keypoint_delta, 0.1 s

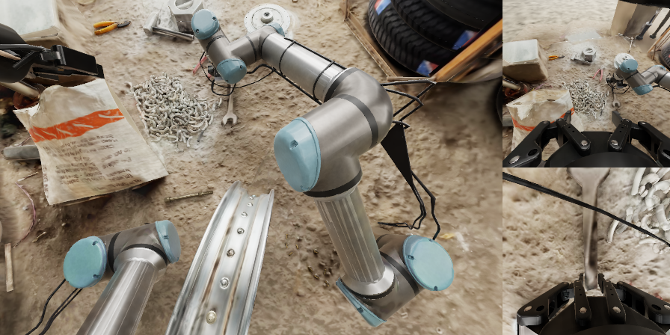R -113 702 599, 8 97 24, -100 8 0, 34. L -344 308 280, 1 87 50, 100 -1 1, 88. Camera 734, -3 96 27, 100 3 0

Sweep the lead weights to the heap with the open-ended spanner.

R518514503465502504532496503
